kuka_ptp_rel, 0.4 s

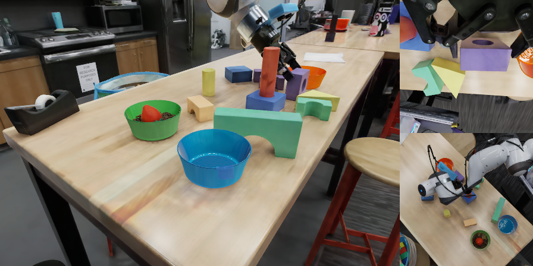R joints -12 41 -5 -77 -19 77 -29, 495 -242 61, -73 -17 -66, 25 -97 -2, 88. Camera 152 423 262, 66 -58 -48, -66 -75 -1

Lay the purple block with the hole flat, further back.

PTP_REL {A1 -0.03, A2 -0.22, A3 0.02, A4 -0.27, A5 0.00, A6 0.30, A7 -0.01}
GRIP(88.6)
